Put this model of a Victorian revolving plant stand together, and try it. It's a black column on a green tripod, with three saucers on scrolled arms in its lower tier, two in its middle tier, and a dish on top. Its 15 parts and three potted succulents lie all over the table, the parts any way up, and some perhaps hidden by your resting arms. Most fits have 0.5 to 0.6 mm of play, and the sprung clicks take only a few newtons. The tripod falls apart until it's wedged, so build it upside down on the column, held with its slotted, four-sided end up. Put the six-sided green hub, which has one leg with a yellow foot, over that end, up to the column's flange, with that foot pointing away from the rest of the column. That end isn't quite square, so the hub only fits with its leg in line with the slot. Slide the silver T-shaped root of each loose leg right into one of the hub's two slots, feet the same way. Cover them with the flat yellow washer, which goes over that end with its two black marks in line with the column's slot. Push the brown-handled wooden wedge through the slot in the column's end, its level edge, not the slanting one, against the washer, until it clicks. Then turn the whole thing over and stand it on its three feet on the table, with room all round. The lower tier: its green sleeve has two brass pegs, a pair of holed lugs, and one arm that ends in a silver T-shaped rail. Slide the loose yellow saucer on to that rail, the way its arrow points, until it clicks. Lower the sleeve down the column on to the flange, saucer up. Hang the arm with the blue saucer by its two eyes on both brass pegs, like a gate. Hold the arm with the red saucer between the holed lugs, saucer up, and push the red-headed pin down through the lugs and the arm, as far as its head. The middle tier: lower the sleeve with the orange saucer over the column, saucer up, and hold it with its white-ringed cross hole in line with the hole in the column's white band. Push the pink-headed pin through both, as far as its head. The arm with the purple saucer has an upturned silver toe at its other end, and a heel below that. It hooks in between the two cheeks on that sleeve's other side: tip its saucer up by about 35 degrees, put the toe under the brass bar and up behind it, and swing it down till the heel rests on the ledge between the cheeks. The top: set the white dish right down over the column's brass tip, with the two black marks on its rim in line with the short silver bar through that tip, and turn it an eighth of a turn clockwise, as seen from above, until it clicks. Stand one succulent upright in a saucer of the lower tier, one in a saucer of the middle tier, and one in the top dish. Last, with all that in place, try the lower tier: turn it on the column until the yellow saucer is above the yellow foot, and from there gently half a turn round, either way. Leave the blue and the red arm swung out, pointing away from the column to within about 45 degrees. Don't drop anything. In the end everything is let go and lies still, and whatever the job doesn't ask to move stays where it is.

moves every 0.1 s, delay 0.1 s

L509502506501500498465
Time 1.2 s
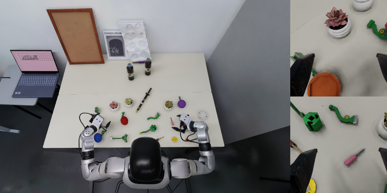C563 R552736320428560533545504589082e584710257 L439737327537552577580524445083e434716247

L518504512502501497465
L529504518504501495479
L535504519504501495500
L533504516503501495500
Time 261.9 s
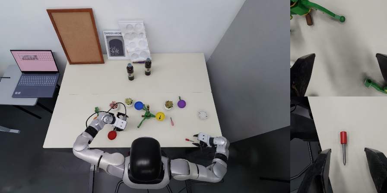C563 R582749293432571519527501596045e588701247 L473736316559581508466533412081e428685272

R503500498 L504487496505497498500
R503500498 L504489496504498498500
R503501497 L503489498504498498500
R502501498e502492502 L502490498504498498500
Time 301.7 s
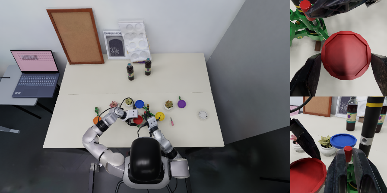C563 R503727332454509588588498547010e554733256 L493733321569572498496501400061e435692284

R502509501
R501508501
R501508500
R502506500
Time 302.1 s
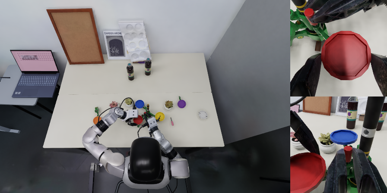C563 R503729332454509588588498547010e554733255 L493733321569572498497501400061e435692284

R502504500
R501503500
R502502500
R502502500
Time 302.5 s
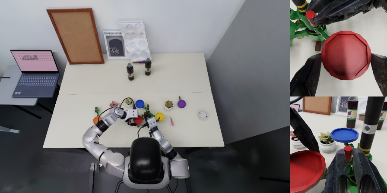C563 R503730332454509588588498547010e554733255 L493733321569572498497501400061e435692284

R502502500
hold
hold
hold
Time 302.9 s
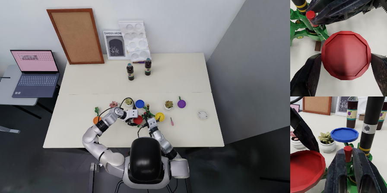C563 R503730332454508588588499547010e554733255 L493733321569572498496501400061e435692284

R500501500500500500514 L500500500500500500522
R500500500500500501507 L500500500500500500522
L500500500500500500518
hold
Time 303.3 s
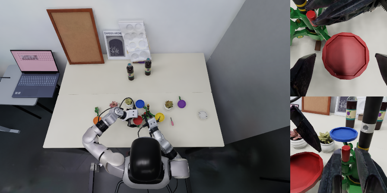C563 R504730332454508589589498546017e555733254 L493733321569572498497501400080e435692284

R504499489 L497492499
R509498480 L493484499
R511497470498497500500 L491477499499501499500
R510497466496495500500 L493475498498501497500
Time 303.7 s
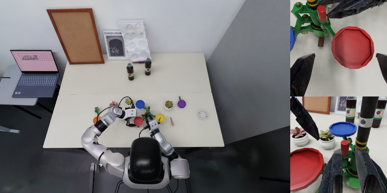C563 R507731327454510588589499546017e557732249 L490729322568573499497502400081e434690283

R509505468493495501528 L497476500496499493500
R510514473491497502528 L500478502495496490500
R509516481492498501516 L503483503495496490500
R517515490491501500500 L502489501497498494500
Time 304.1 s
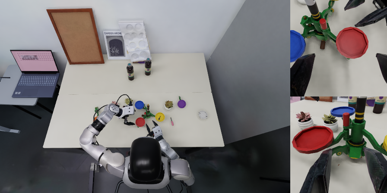C563 R512738316452522585587503548043e563728240 L489721322574567498499498400081e433688282

R524515496490503498500 L502495500498499497500
R524515498490504498500 L502497499
R528512500489505497500 L502498499
R533510503488506496500 L502498499
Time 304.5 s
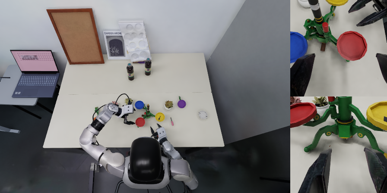C563 R519743315456532584589506544043e566726237 L489721323575567498500497400081e433688282

R531507504490505495500 L502498500
R533507503489506495500
R536507502488506494500
R532505501490505495500
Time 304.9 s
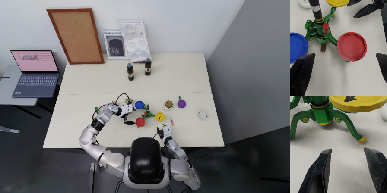C563 R531747315465547581593506537043e569724237 L490720323575566498501496400081e433688282

R532504500490505495500
R531504499490506495500
R530503499490505495500
R520501500493503497500e510493507
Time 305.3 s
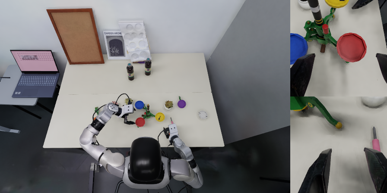C563 R542749314473560576595505530043e572723239 L490720323575566498500496400081e433688282

R517500499495503497500e511492506
R517501499495503497500
R516500499495503498500
R515500500495503498500
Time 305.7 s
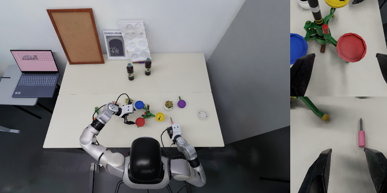C563 R548750313478566572596503527043e575721241 L490720323575566498500496400081e433688282

R513499500496502498500
R512499500497502498500
R512499500498502498500
R511499501498502498500
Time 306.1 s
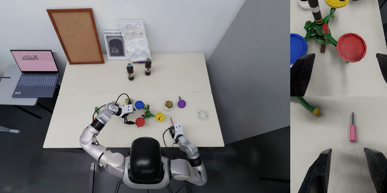C563 R552750313481570568597502525043e576720242 L490720323575566498500496400081e433688282

R510499501498502498500
R507499501
R505499501e505495501
R504498502e505495500
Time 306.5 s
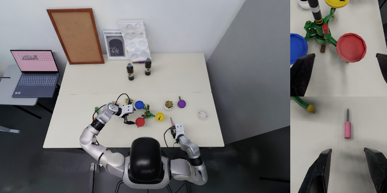C563 R554750312483573567597501524043e577719242 L490720323575566498500496400081e433688282

R503498502
R501498502
R501498502
R502498502
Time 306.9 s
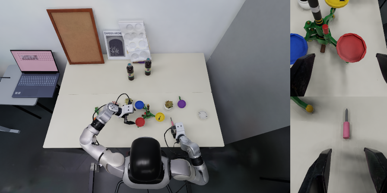C563 R554750312483572567597501523043e577718243 L490720323575566498500496400081e433688282

R502498501
R501499501
hold
hold
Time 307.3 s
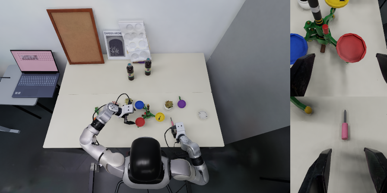C563 R554750313483572567597501523043e578718243 L490720323575566498500496400081e433688282

hold
R499505504
R497509508500501500500
R496512511500502500500
R495513510
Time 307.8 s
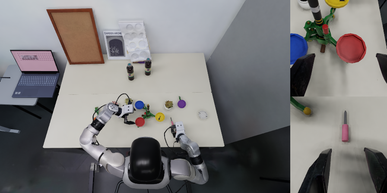C563 R554752314483572567597501522043e577719244 L490720323575566498500496400081e433688282

R497512509
R497510508499501499500
R497508508
R497508507
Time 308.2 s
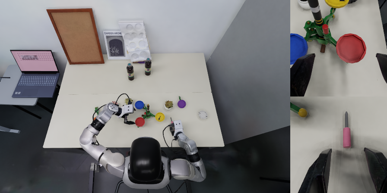C563 R552755318484572567598502521043e576721247 L490720323575566498500496400081e433688282

R499508506
R497507507
R497504505
R498502502
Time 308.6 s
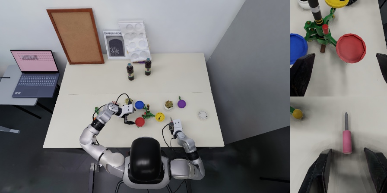C563 R552758320485573567598501520043e575722249 L490720323575566498500496400081e433688282

R499502499500500500460
R499502499500500500460
R500502499500500499470
R500502499499500499490
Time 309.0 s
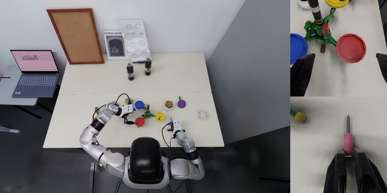C563 R552757320485572568598502520010e575722249 L490720323575566498500496400081e433688282

R500502498499500500490
R500502498499499500490
R500502498
R500502499
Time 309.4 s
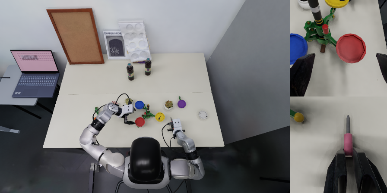C563 R552757321485572568598501520010e575722249 L490720323575566498500496400081e433688282

R500499499
R500496499
R501488496
R501480494
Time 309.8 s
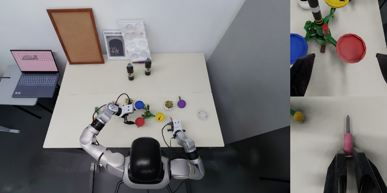C563 R552757320485573567598501520010e575722249 L490720323575566498500496400081e433688282

R501470493
R500463495503500501490
R499473497
R497484500503499502490
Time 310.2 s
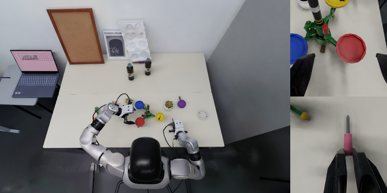C563 R553750316486574566598500520010e575721249 L490720323575566498500496400081e433688282

R497492503
R498493504
R498493504
R498494504
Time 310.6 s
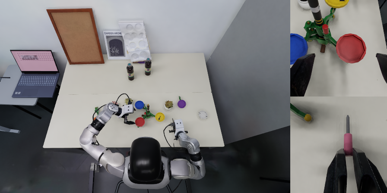C563 R553748316486574566598500520010e575721249 L490720323575566498500496400081e433688282

R498495503
R499496503
R500498502
hold
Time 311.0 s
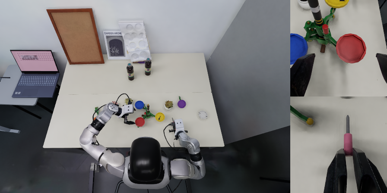C563 R553747317485572568598501521010e576721249 L490720323575566498500496400081e433688282

hold
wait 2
R495492504501498502491 L498497503504502500500
R489484509503495504491 L496494506508504499500
R483476512505492507491 L494491509513506499460
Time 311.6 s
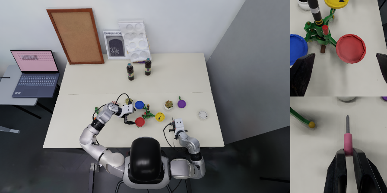C563 R551744319481569569597503524010e576721251 L490719323576565498498499400081e433688282

R482473513505491509491e510488514 L492490511516506499460
R484476511504492508491e510488512 L492492510513505500473
R481475511505492509491 L493491509513505500492
R475473510505491511491 L493491509514505500500
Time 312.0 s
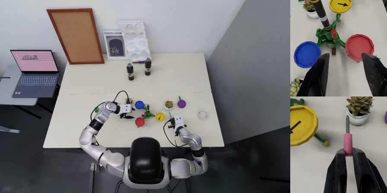C563 R545735324469562572594508534010e578718257 L488716326578563503491515402041e433688281

R476472510505491510490 L494490509515505500500
R476472507505491510491 L492491509515505500500
R474472506504491510490 L492490509515505500500
R474472505504491510490 L492490508514505500500
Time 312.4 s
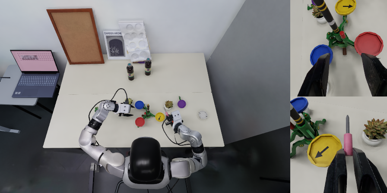C563 R538725327456553572589514544010e578717262 L487712329579561508485530406041e433688281

R473471504504491511491 L493490507514504500500
R472471502504491511491 L493490507515504501500
R472470502504490511490 L494490507515504501500
R472470501504490511490 L494488507516504501500
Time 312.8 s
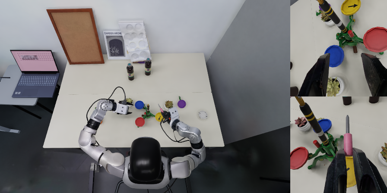C563 R527713329440540569580521556010e576715270 L485708332580558514479548415041e432688281

R473470500504490511490 L494487506516503501500
R473471499504491511491 L495488505515503501500
R469472497505489512490 L495483504517504501500
R463472494505487514491 L496478503520504502500
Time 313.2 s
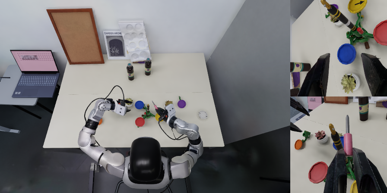C563 R518704329430529565571525566010e573715275 L484704333581556520476562425041e432688280

R460484492505487513490 L496474496520505503500
R461497491503488512491 L498471490519505504500
R468504493502490509491 L501475488515505503500
R467506491503489509491 L504481484515507504500
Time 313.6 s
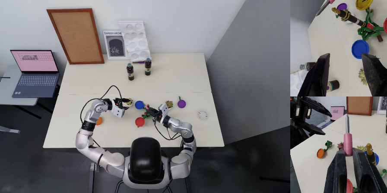C563 R503699326416512552553533578010e565719278 L482694332580552529470577444041e430685277

R466507490503489509491 L506486482514508505500
R469507491503490508490 L505490483512507505500e496499490
R482504496502494504491 L508499486513508506500e497502494
R492502499501497501490 L509504488515509508500
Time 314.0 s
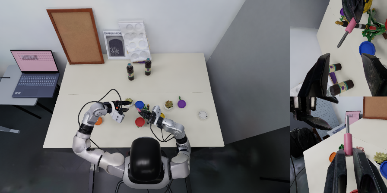C563 R494701324410502543541534585010e561723277 L484691327580552530462583459041e429684274

R496500499 L509507490517510512500
R497500499 L507509493517508514500
R497499499 L504509496516507515500
R498499500 L503508497516506516500
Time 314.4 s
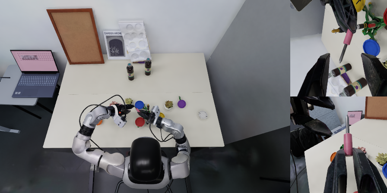C563 R493701324409502542540534585010e560723277 L487693324576556532446582482041e429684273

L502505497516505516500
L502504496517504516500
L499501495514502513500
L498500493511501510500
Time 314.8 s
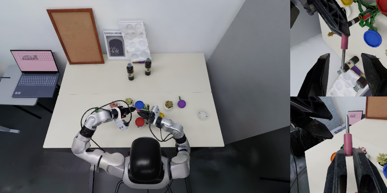C563 R493701324409502542540535585010e560723277 L488694323569562539433575500041e428683272

L498499493508500507500
L497500493508500506500
L498502495505500505500
L498503497502500503500
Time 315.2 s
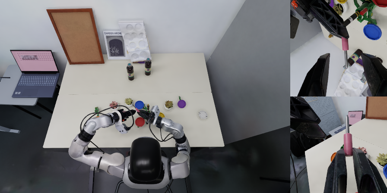C563 R493701324409502542540535585010e560723277 L487693320564562545427568510041e427680269

L499503500
L498503501
L498503501
L498503501
L498503501
L499502501
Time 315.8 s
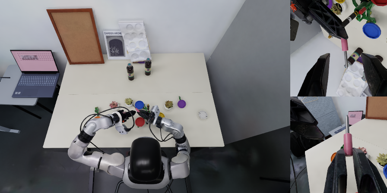C563 R493701324409502542540535585010e560723277 L487693319563563546426566511041e427680268

L499502501
hold
L502504503499499498500
L505506506498498496500
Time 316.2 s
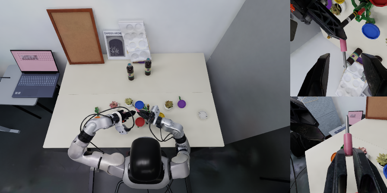C563 R493701324409502542540535585010e560723277 L487693319563563546426567510041e427680268

L508508508498498494500
L509509507498499494500
L509509507498499495500
L509507506498499496500
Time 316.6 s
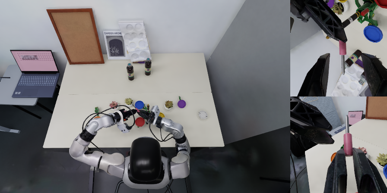C563 R493701324409502542540535585010e560723277 L489696322566560546431572506041e428682270

L507505504
L506504503
L506504502
L506503502
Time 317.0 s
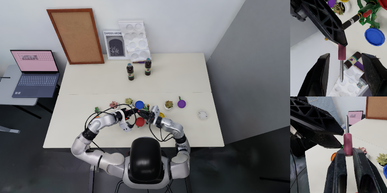C563 R493701324409502542540535585010e560723277 L491699324567559545432574503041e428684272

L507502502
L508503502
L507503502
L504501501
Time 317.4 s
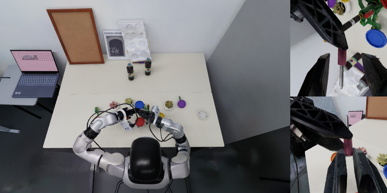C563 R493701324409502542540535585010e560723277 L493700325567559545433574503041e429685274

L503499500
L502498499501501501460
L502498498501501501460
L503498498501501500474
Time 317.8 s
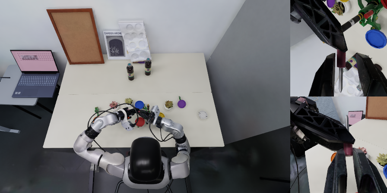C563 R493702324409503541539535585010e560723277 L494700325567558545433574504010e429686274

L501500499501500501490
L500500499501500501490
L500500500500500501490
hold
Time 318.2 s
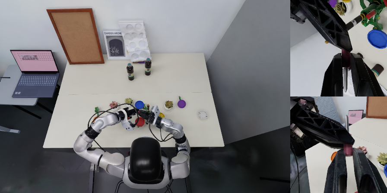C563 R493702324409503541540535585010e560723277 L494700325567558546433574504010e429686274

hold
hold
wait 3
R500500499500500500514
R499501499499500500507
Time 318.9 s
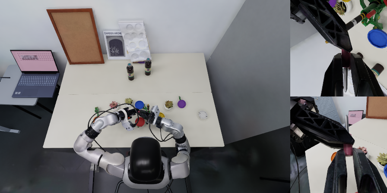C563 R493701324409502541540535585012e560723277 L494700325567559546432573504010e429686275

hold
R498504497 L501498500
R502513491 L501498500
R507521486
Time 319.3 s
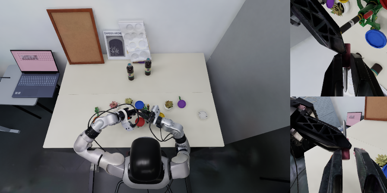C563 R493701324410501543540535585017e560724276 L493700325566560545431572504010e429686275

R514525487499498497500
R519524490499497496500
R527522498496496494500 L497504501498499500491
R533519503494496493500 L494509501495498500491
